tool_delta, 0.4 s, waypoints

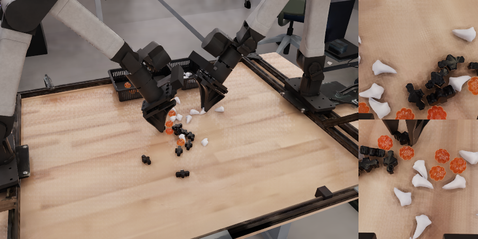R 87 578 890, -58 76 -30, -47 -1 88, 14. L -55 578 794, 54 84 -1, -3 0 -100, 31. Camera 595, 0 57 82, 100 0 0

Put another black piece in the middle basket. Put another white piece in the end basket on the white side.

R500500499500500500486 L537483433500500500469
